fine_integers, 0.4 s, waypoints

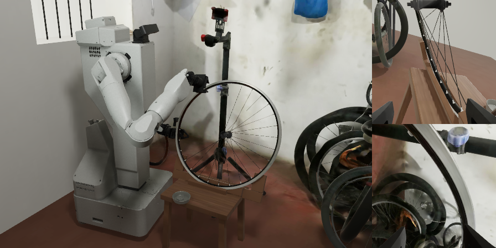R 438 150 899, 25 86 -44, 0 45 89, 50. L 284 178 559, 92 -40 5, -39 -87 29, 62. Camera 992 -1639 1353, -34 88 -34, 93 36 0
43755,15028,89929,1982,24882,15334,5012,28390,17804,55932,18744,-1035,18523,6222

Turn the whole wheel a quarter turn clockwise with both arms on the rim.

39010,17387,88877,-3654,22413,13561,5868,24277,12583,56094,17557,-1090,18271,6167
